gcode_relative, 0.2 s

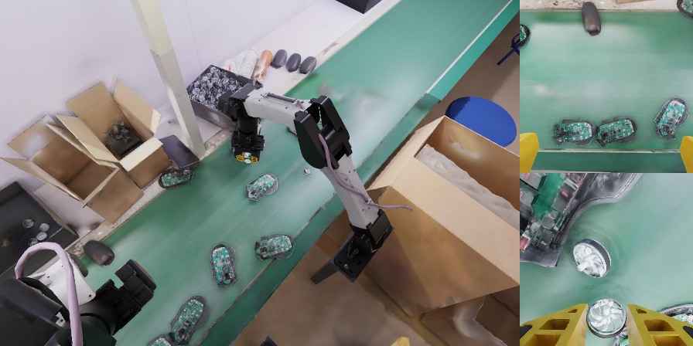R 436 -195 36, -11 16 -98, -81 -59 -1, 24. L 277 269 323, 48 -2 -88, 0 -100 2, 94. Camera 80 115 811, 33 -34 -88, -72 -70 0

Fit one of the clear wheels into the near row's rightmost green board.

T1 G91 G1 X-14.8 Y11.3 Z12.4 A0.4 B-0.4 C1.3 S18.6
